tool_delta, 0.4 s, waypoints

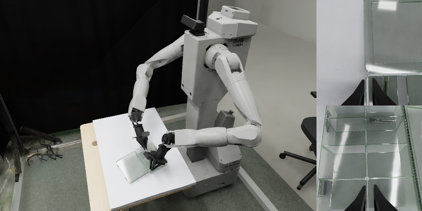R -84 1084 1099, 32 77 -56, -87 0 -50, 10. L -36 1092 939, -47 84 -27, -51 0 86, 10. Camera 1131, 0 56 83, 100 0 0

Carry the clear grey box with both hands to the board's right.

R502498502500500500490 L500501500500501500490
